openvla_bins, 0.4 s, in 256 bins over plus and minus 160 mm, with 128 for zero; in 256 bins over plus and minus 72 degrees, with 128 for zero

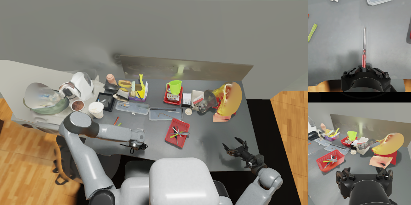R 461 235 1200, -35 -44 83, 91 -38 18, 89. L -97 315 1347, 0 39 92, 98 18 -7, 13. Camera 1386, 1 -40 -92

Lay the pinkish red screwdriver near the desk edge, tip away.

128 128 128 128 128 128 255 128 130 133 128 128 128 0
